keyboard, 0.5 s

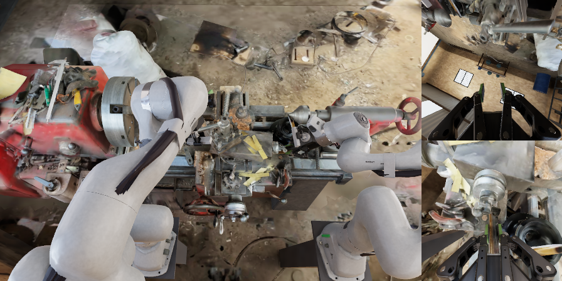R 339 1053 486, -54 84 6, -9 -13 99, 24. L -31 688 518, 32 49 81, -91 41 11, 44. Camera 1129, -1 89 45, 100 2 0

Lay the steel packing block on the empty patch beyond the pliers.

R> x24 L> x1
